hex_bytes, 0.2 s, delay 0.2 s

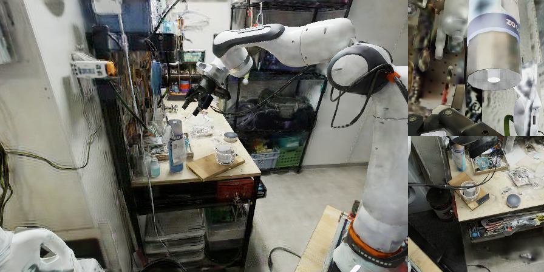R -65 279 796, -58 72 -37, 56 3 -83, 88. Camera 560, 0 44 90, 100 -1 0

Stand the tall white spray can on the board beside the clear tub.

7FE80380580A7F080E015
